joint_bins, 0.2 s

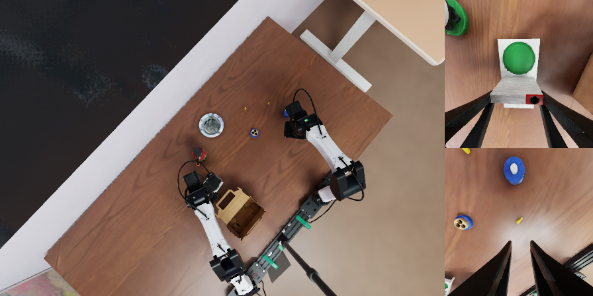R joints -22 99 72 -61 2 31, 289 -383 110, 3 -6 -100, -82 -57 1, 30. L joints -23 127 107 -67 5 62, 403 70 86, 1 -10 -99, -100 -9 0, 64. Camera 358 -5 1345, 10 -9 -99, -75 -66 -1

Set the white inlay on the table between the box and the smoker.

128 128 128 128 128 128 80 127 130 130 128 128 135 142
